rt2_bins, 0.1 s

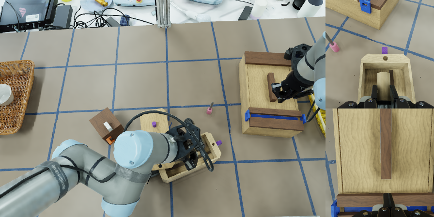R 495 -396 149, 0 0 -100, -13 -99 0, 2. L 338 -81 142, 20 -52 -83, -94 -35 0, 20. Camera 174 -3 817, 41 3 -91, -3 -100 -4

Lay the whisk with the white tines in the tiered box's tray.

0 128 128 128 128 128 128 250 128 128 123 128 128 128 255
